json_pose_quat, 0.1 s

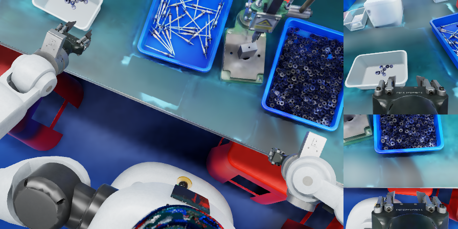R 292 -199 110, 24 1 -97, 3 -100 0, 51. L 399 461 97, 71 9 -69, -4 -98 -17, 49. Camera 92 39 1241, 16 7 -99, 42 -91 0
{"right": {"position": [0.292, -0.199, 0.110], "rotation": [0.002, -0.992, -0.017, -0.121], "gripper": 0.051}, "left": {"position": [0.399, 0.461, 0.097], "rotation": [0.071, -0.919, 0.054, -0.385], "gripper": 0.049}}

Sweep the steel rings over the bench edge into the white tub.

{"left": {"position": [0.394, 0.458, 0.101], "rotation": [0.070, -0.918, 0.056, -0.385], "gripper": 0.051}}
